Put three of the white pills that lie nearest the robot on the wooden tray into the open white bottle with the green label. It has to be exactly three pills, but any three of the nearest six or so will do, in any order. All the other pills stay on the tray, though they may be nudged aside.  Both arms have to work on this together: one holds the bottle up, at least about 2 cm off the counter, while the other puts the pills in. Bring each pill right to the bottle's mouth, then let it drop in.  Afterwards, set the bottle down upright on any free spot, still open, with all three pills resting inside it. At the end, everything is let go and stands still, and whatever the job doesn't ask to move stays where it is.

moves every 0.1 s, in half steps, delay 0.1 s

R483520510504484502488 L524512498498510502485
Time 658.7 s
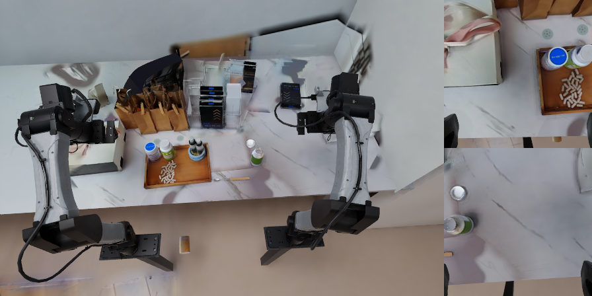C558 R574658369499589546600500502098 L402656360498587549600500505098

R466542519507468507488 L547526497493522505485
R436590536517438514493 L593558492489546513477
R412616553532412521500 L624576489486566519485
R398644558549396529500 L642604485483586524478
R395652564565388535500 L644618489481598526485
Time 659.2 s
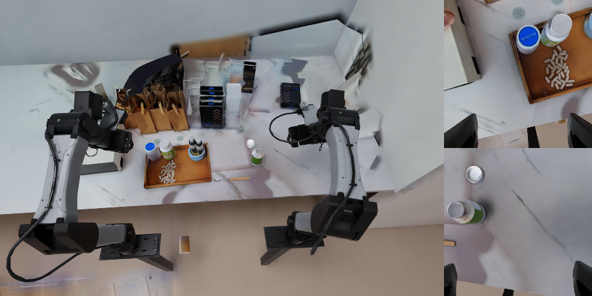C558 R564683370475588540593511534087 L423670357508593536595504470062

R408638551576396540500 L629638493479610530477
R421616542584408541500 L621650500479616530484
R439582526582426539500 L594654508479618530477
R450556513579442536500 L575650510479618526485
R465520508569458531500 L551624515484608520484
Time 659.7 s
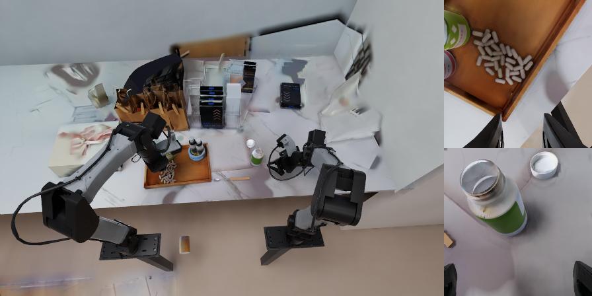C558 R552717369435565540563516576087 L446701353507599508549504413024

R475502505558468526500 L535608516486600517491
R483486506544478519500 L519578512491576511495
R485482505533484513500 L512560505493556509500
R488482503521488510500 L504534500497534506500
R490484499513492509500 L502522496498520504500
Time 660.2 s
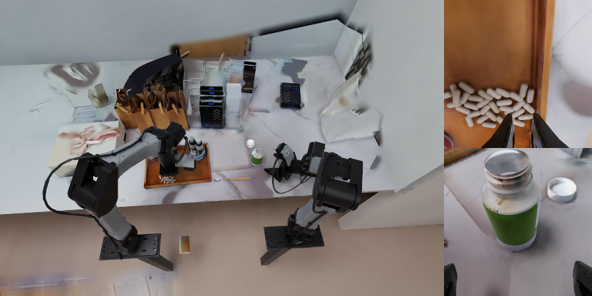C558 R549720370426549545553502585087 L450717356501600501507500400016

R490488497507494509500 L499512494496512502500
R490490495503494510500 L499510492496506502500
R491492493503494510500 L497508490494504503500
R493494493501496508500 L497510488494504503500
R495496493 L495508487492502503500
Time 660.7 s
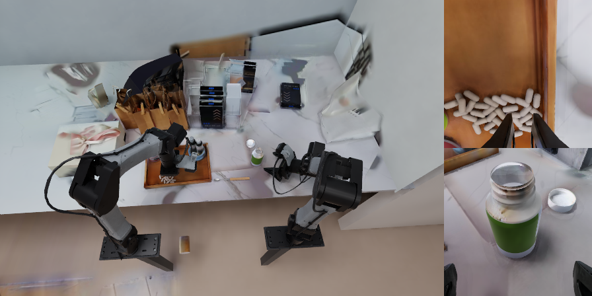C558 R549719370423546545551501586087 L451718357501600502503502400016

R496498496 L495508487492502503500
L497508488494502503500
L497504490
L499500492
L497500494
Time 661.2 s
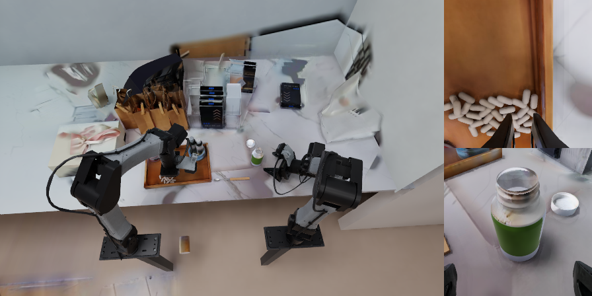C558 R548718370422544545550501586087 L450719356500600500502500400016

L498500496
hold
hold
hold
R489512509500500502500 L506506501
R478526518 L510512501500498500500
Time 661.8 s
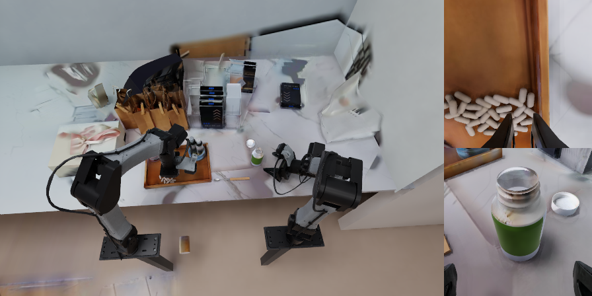C558 R548718370422544545550502586087 L450719355499600499502499400016

R457536532507500511500 L510516503
R439536546512500517500 L506516505500494498500
R440518554520504524500 L503510508502492498500
R449494565529506527500 L503504510504494496500
R468470561534506524500 L505502511504494496500
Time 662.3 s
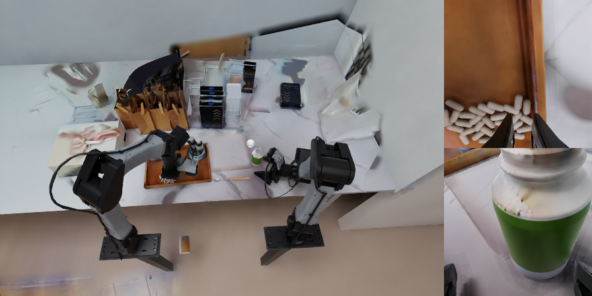C558 R538729373417536543549508587086 L451721354498600497501498400016

R479464548528506519500 L503502508502494496500
R489468529517504514500 L503500508502494496500
R492472519513502507500 L503500508502494498500
R493478513512500503500 L505500507
R493486509508500503500 L504500504
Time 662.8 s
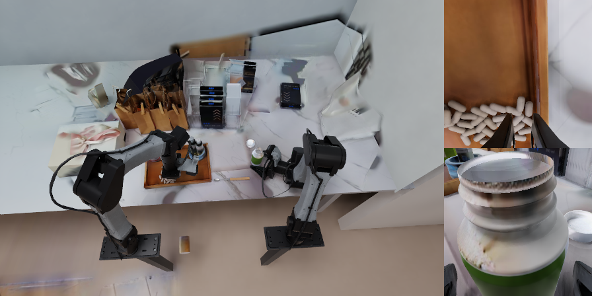C558 R536726378416526549551504586086 L451722355499600498503498400016

R493490507 L504500504
R493494505 L502498504
R494496503
R498498504
hold
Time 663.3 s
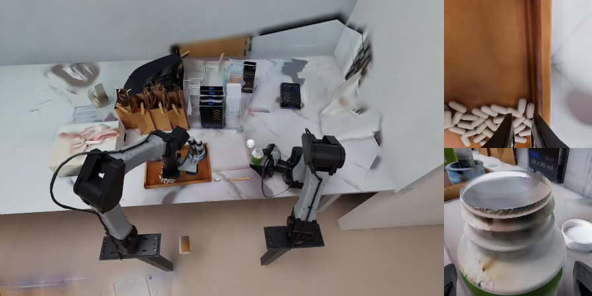C558 R535725379416524549551502586086 L451722355499600498503498400016

hold
hold
hold
hold
R500500500500500498460 L502506502
R500500500500500498460 L502516502
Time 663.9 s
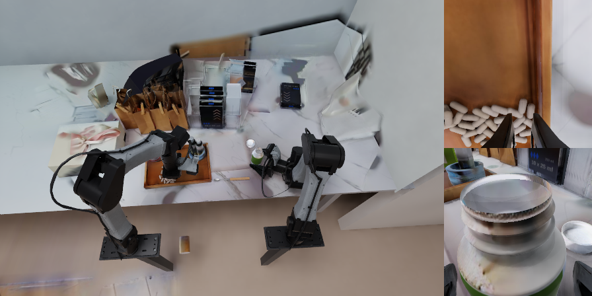C558 R535725379416523549551502586067 L452722355499600499503499400016

R500500502500500498473 L502528500
R500500502500500498492 L500538500
R500500502500500498492 L496542496
R500500500500500498492 L495542493
R502488500 L497534494
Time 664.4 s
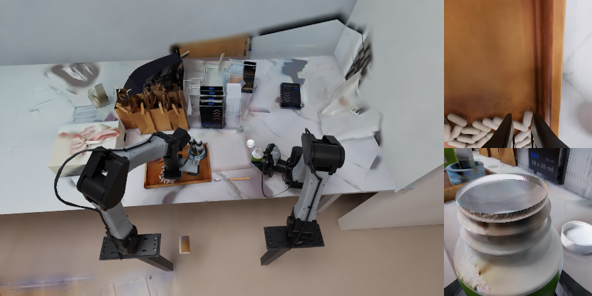C558 R535725379416523549550502586048 L452727356499600499503499400016

R502474500 L499530494
R498460500 L497524494
R496452502 L495520491
R465458492 L495516491
R435468485 L495512489
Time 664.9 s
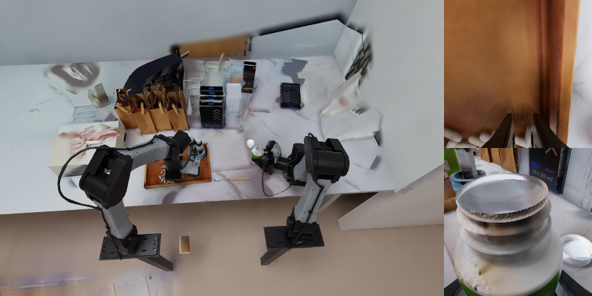C558 R534718379416524548550500587048 L452730357500600500503500400016

R404482476 L493512489
R394486479498508502490 L493512487
R395482489504512502490 L487512489
R402480498508518505490 L483510494
R413482505508520505490 L482504502
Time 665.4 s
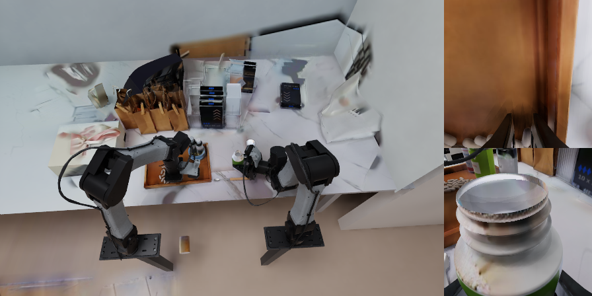C558 R509718370413528541543502590048 L452731355499600499504499400016

R423488508505520507490 L481502506
R438484514505520507490 L485500505
R448478521507518509490 L490500501
R463476524507518509490 L494500499
R473478523507514509490 L494500499
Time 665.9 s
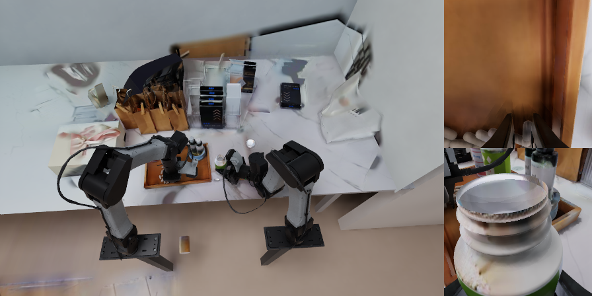C558 R494719366415529543546502589048 L450731357499600499504499400016

R488480521507512509490 L494500499
R492480519507510509490 L494500499
R496480518507508509490 L494500499
R496478516507508509490 L496500498
R496478516507506509490
